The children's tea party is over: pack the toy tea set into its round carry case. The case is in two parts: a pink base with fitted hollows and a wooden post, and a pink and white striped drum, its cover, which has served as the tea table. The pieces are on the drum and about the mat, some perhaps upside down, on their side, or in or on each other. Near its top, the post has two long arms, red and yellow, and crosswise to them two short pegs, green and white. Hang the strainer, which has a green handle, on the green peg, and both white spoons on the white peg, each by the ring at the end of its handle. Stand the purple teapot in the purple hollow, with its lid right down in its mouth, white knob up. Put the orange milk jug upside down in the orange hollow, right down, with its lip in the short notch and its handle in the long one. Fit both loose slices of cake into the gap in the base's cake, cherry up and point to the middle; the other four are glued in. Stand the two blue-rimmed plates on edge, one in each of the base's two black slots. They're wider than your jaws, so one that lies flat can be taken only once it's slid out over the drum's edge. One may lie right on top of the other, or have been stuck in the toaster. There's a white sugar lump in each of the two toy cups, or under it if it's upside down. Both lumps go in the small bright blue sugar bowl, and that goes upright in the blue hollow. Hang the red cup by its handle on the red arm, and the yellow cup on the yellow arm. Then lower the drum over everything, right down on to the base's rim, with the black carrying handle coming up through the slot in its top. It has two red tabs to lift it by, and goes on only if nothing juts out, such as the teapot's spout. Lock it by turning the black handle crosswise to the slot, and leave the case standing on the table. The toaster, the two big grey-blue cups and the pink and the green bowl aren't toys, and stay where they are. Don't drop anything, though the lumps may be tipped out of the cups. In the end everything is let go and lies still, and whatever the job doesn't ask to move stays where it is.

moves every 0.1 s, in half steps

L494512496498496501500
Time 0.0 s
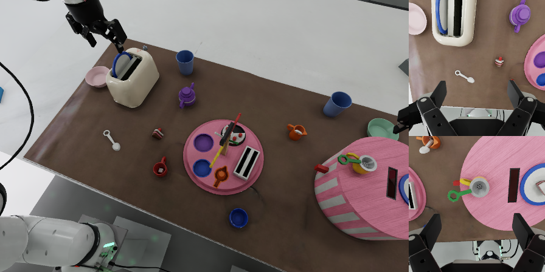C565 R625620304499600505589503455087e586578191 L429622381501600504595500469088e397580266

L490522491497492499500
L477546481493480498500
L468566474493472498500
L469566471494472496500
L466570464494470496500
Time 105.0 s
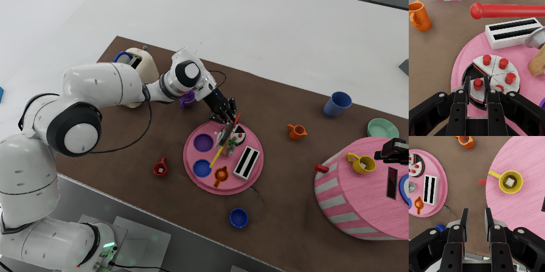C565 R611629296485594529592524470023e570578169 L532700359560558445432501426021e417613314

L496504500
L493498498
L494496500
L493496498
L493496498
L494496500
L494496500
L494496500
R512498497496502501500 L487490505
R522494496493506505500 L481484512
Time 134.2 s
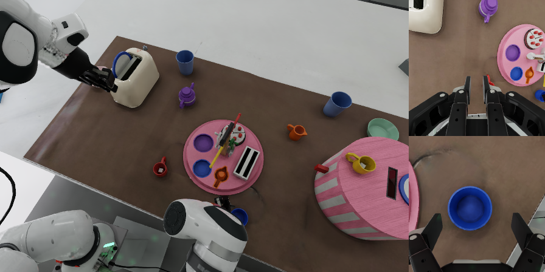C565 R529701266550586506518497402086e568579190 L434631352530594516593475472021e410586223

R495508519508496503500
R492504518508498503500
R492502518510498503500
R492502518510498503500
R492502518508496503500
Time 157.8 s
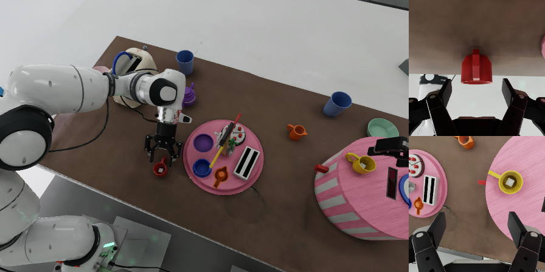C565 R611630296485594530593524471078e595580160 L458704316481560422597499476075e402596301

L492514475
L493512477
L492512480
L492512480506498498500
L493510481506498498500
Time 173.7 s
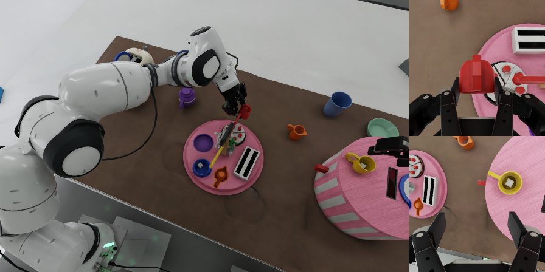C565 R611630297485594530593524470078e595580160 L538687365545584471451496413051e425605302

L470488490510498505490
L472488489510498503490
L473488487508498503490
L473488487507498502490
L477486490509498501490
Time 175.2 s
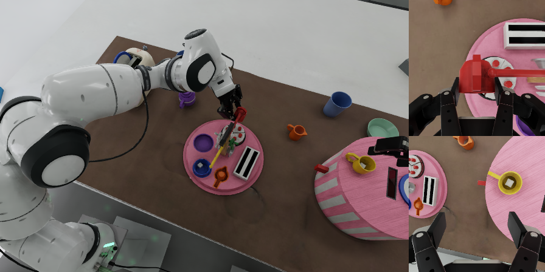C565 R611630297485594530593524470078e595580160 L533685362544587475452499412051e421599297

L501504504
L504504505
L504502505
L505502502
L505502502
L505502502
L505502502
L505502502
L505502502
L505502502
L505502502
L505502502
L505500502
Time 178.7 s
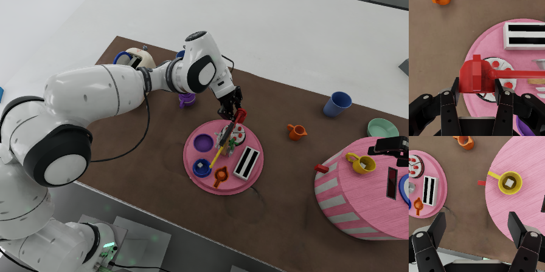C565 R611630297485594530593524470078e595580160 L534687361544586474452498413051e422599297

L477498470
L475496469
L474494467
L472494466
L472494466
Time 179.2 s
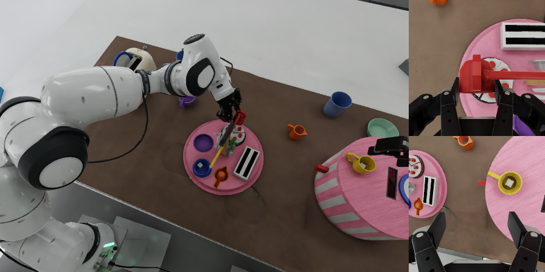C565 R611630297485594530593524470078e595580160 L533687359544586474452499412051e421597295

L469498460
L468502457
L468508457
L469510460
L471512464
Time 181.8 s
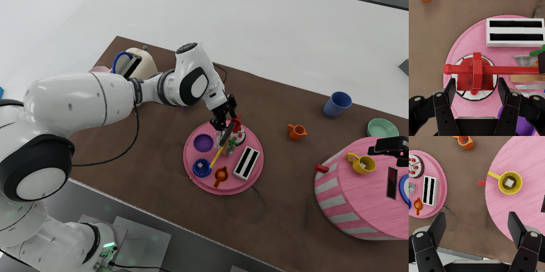C565 R611630296485594530593524470078e595580160 L528689352544586475452499412064e417592290

L504498500
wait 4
L498488505
L492478507
L477458518
L458440525501504502500
L439450541502510506500
L428466556505518507500
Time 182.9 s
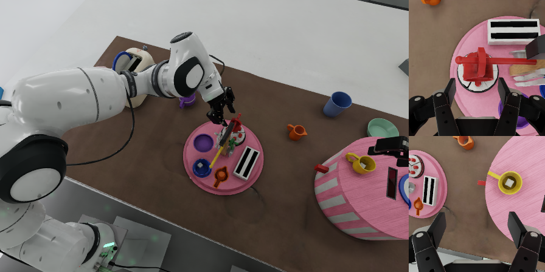C565 R611630296485594530593524470078e595580160 L524681356545586475450501413064e415591289

L423486567506522510500
L422502574507526512500
L426510579508526514500
L432518583508528514500
L453522566507522512500
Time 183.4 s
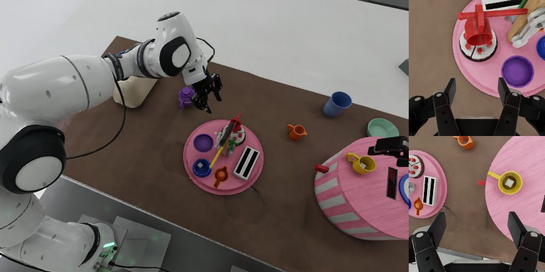C565 R611630296485594530593524470078e595580160 L510678368538589474438503421064e413593292

L454522568505522513524
L448522570507524512524
L436520579508526514523
L445518569505520513510
L444518571505520513500
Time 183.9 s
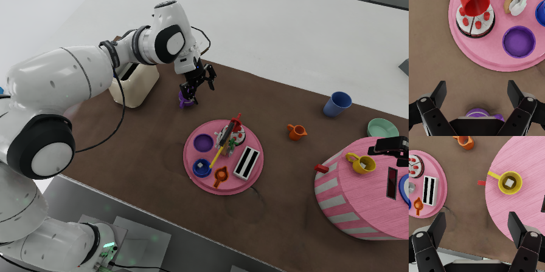C565 R611630296485594530593524470078e595580160 L501679378531591474428504430088e413597299

L441518575507524512500
L433518582508526514500
L445518567505520513500
L442518572505520513500
L439520575506522515500
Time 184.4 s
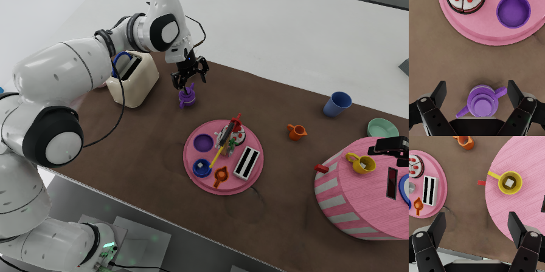C565 R611630296485594530593524470078e595580160 L492680389524594474419504441088e413602305

L432520583508524514500
L444518570505518513500
L442528570505518513500
L439538569508520514500
L446538560505518513500
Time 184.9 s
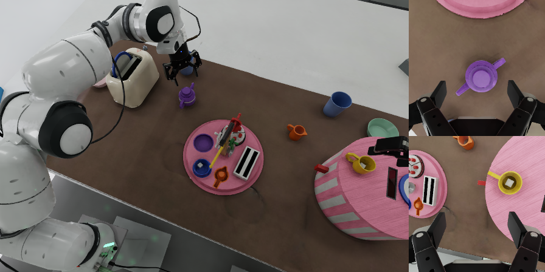C565 R611630296485594530593524470078e595580160 L483681400517596476412504452088e413607311

L462550541503512512500
L476556522502506510500
L485560510502504510500
L486558508504502509500
L487552505504502509500
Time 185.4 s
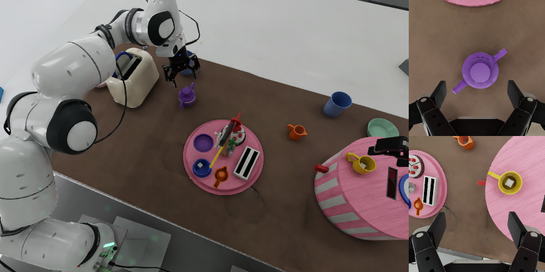C565 R611630296485594530593524470078e595580160 L481688402516596476411503455088e414611313

L486546503504502509500
L486542503504502509500
L486538503504502509500
L486538503504502509500
L486538501504502509500
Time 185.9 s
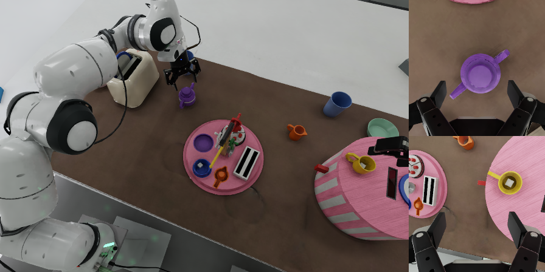C565 R611630296485594530593524470078e595580160 L482693401516596476411503455088e414611313

L486534503504502509500
L484528504504502509500
L484522504504502509500
L485518506504502509500
L485518506504502509500
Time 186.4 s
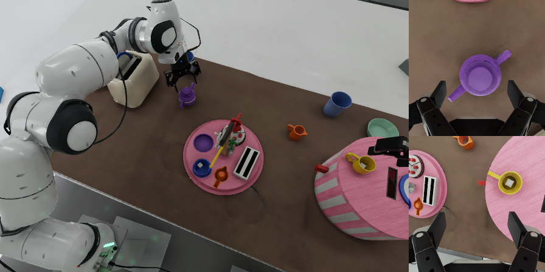C565 R611630296485594530593524470078e595580160 L482695401515596476411503455088e414611313

L485518506504502509500
L489516504503502507500
L494512502
L499508503
L501504502
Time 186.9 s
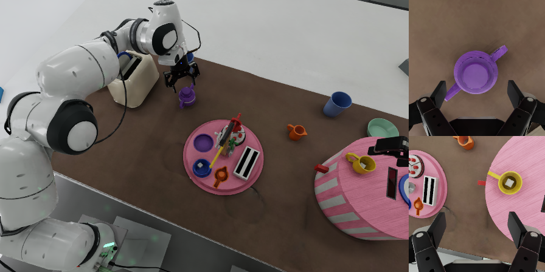C565 R611630296485594530593524470078e595580160 L480697401512597477410500457088e414611313

hold
hold
hold
hold
hold
hold
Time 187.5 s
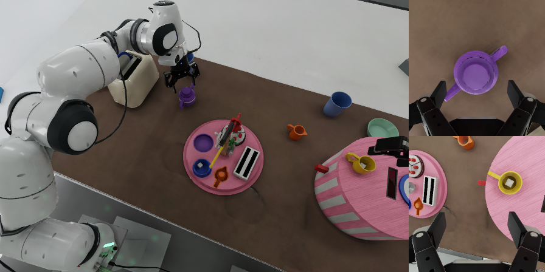C565 R611630296485594530593524470078e595580160 L480697401511597477410500456088e414611313

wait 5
L503506501
L504516499
L506532493
L506544489
L504540488
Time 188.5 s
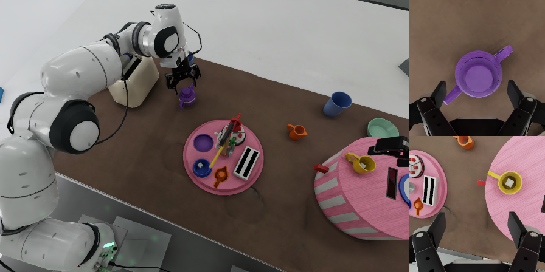C565 R611630296485594530593524470078e595580160 L481701402512597477410501456088e414612314

L500538485
L499530486
L498526484
L498522484
L498518484
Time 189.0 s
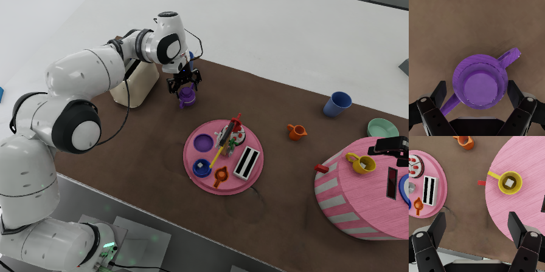C565 R611630296485594530593524470078e595580160 L482706401512597477410501456088e415613315

L497518486
L497520486
L496520489
L496516489
L496510491
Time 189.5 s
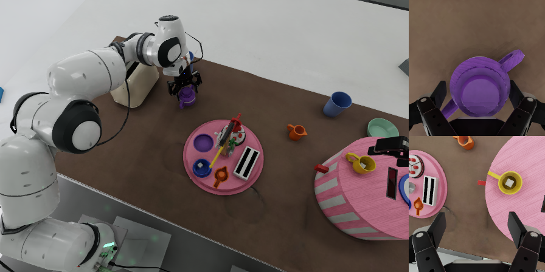C565 R611630296485594530593524470078e595580160 L482709400512597477410501456088e415613315

L496506491
L496504491
L496504491
L496504491
L496502491
L495498493
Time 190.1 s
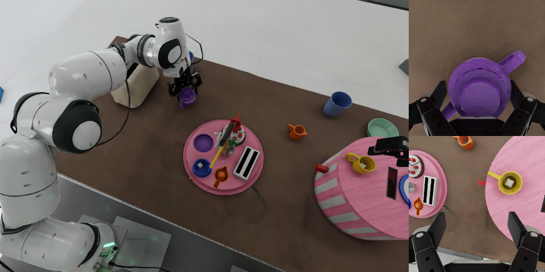C565 R611630296485594530593524470078e595580160 L482710399512597477410500456088e415613315

L495496493
L496494495
L496492495
L496492495
L495494498
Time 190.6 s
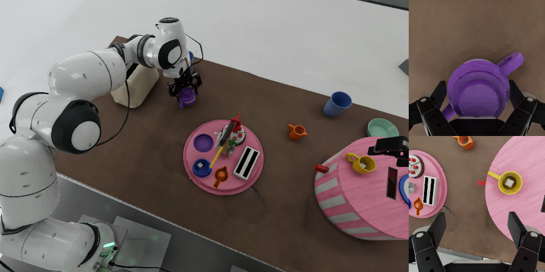C565 R611630296485594530593524470078e595580160 L482710399511597477410500456088e415613314

L496496500
hold
hold
hold
hold
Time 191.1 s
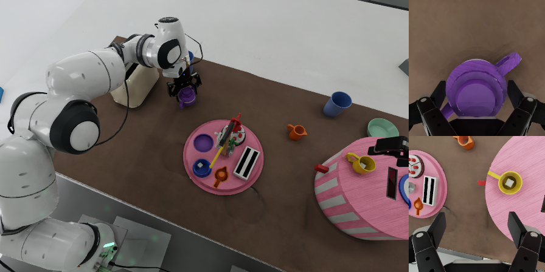C565 R611630296485594530593524470078e595580160 L481709399511597477410500456088e415612314

hold
hold
hold
hold
L502502499499500498460
L502502499499500498460
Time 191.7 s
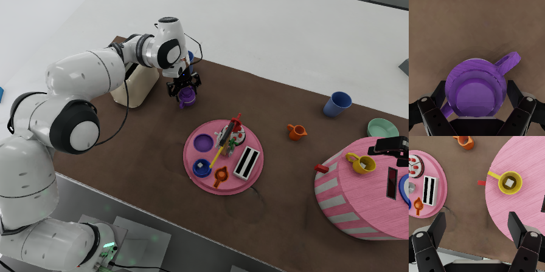C565 R611630296485594530593524470078e595580160 L481709399511597477410500456081e414612314

L502502499499500498460
L502502499499500498460
L502502499499500498460
L502502499499500498460
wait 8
L502484499
L502466499
L511456472
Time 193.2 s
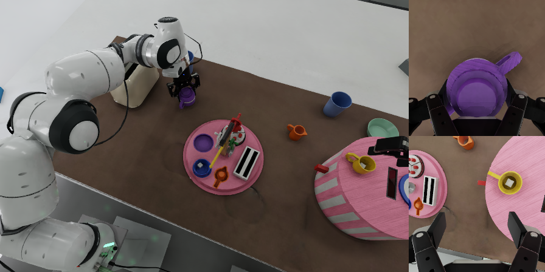C565 R611630296485594530593524470078e595580160 L482709399512597477410501456075e414611314

L520444447498502501490
L519444434
L521446417498502501490
L519452407
L521458401501500502490
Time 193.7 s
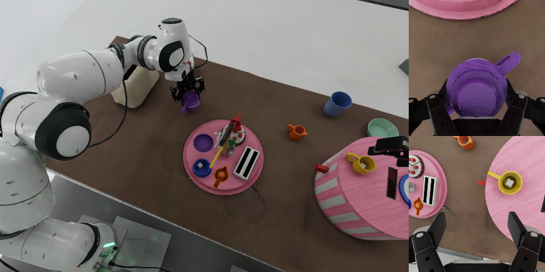C565 R611630296485594530593524470078e595580160 L487704388512596476409501459075e414605308

L515466423
L514466421
L517464418501498502490
L522464409
L519466428
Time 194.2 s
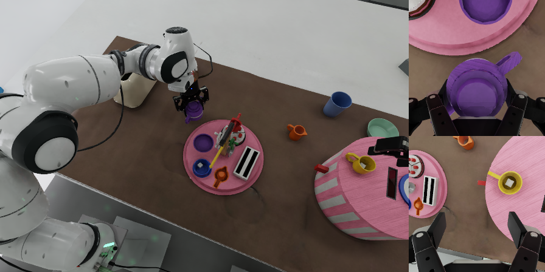C565 R611630296485594530593524470078e595580160 L491701373511596475408501461075e413598300

L520464425503498501490
L520464421
L525462411503500501490
L519466428
L520464425
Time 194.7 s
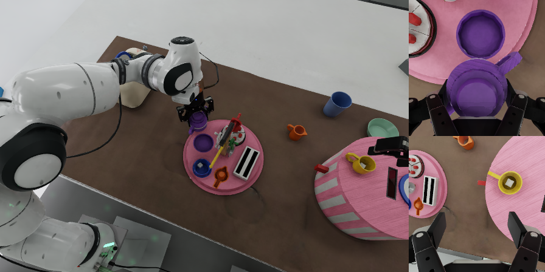C565 R611630296485594530593524470078e595580160 L495699360510596475407500464075e412592292

L521462423503498501490
L524462420
L522464431
L518478441503498501490
L514490454
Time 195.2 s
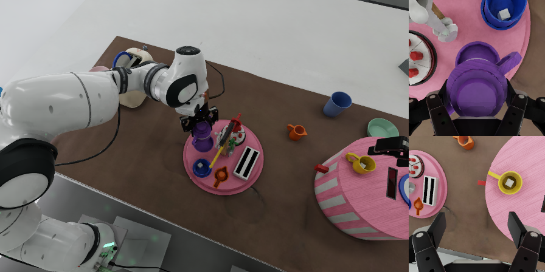C565 R611630296485594530593524470078e595580160 L498697348509596475406500466075e412589286

L512498461
L515500466
L512492476
L510490483
L509490490
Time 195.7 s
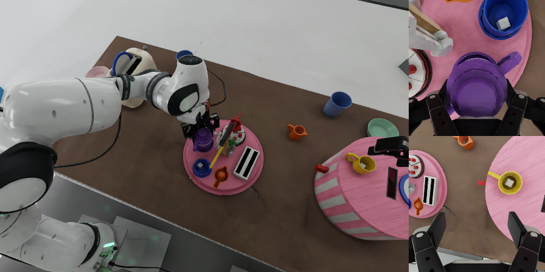C565 R611630296485594530593524470078e595580160 L499701343509596475406500466075e413588284

L510492492
L510494494
L510496494
L511496496
L514492497
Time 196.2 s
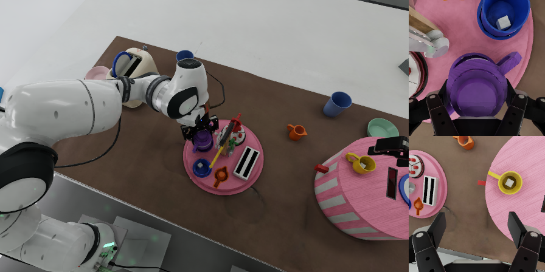C565 R611630296485594530593524470078e595580160 L499703343509597476406500466075e413588284

L514488497
L514484499
L514484499
L514484499
L514484499
L513484499
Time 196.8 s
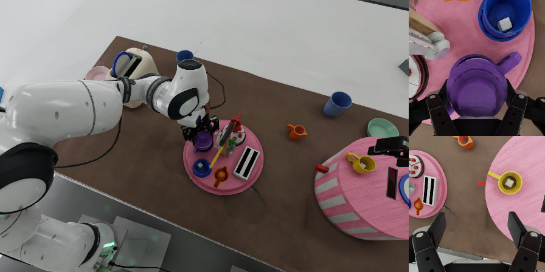C565 R611630296485594530593524470078e595580160 L499703342509597476406500465075e413588284

L509484501
L503488503
L499492503
L496494500
L495496498
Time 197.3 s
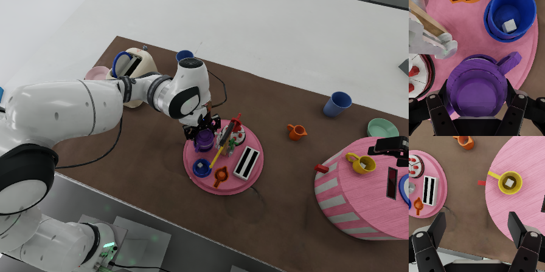C565 R611630296485594530593524470078e595580160 L501702343510597477407501464075e413588284

L496498495
L497498497
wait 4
L500504500
L501506502
L499512503
L499518503
L499520503
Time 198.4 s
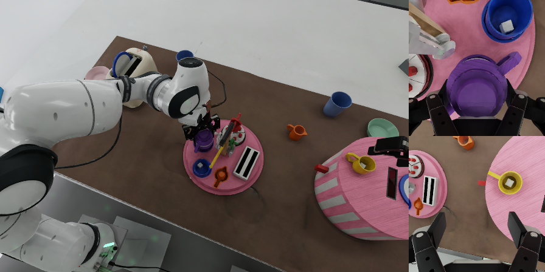C565 R611630296485594530593524470078e595580160 L500701343509597476407500464075e413588284

L499522503
L500526504
L501524504
L504524505
L504522505
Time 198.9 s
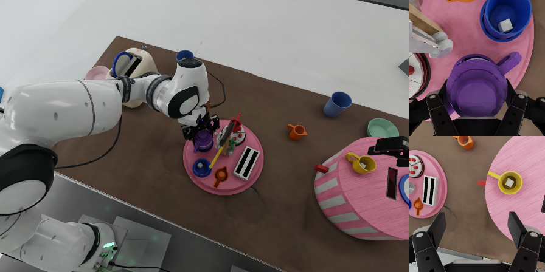C565 R611630296485594530593524470078e595580160 L499702342509597476407499463075e413588284

L506522504
L506522504
L506522504
L506520504
L504514505
L502508506
L501500504
